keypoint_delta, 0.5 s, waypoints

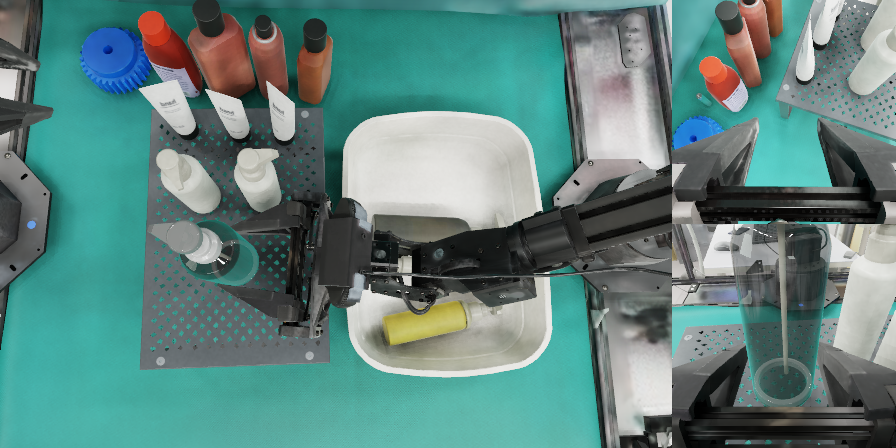R -85 504 55, -98 16 8, 8 0 100, 54. L -270 414 206, 68 68 27, 36 0 -93, 46. Camera 691, 5 98 18, 100 -5 0

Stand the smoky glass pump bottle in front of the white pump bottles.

R500496500502495540495496459 L500500500501500496498500505
